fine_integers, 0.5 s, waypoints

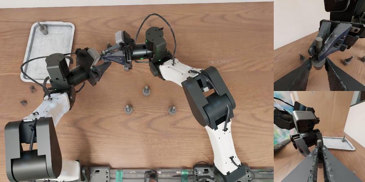R 406 153 184, -9 100 -1, 100 9 -3, 15. L 401 161 152, 62 -72 -31, -76 -65 0, 26. Camera 24 24 895, 33 3 -94, -1 -100 -3
40642,15264,18382,-11629,-12387,-11190,1480,40095,16073,15239,19999,-9249,14606,2619

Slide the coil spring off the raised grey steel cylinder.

40355,15072,25339,-11377,-12478,-11457,906,40068,16083,15231,19955,-9309,14620,1582
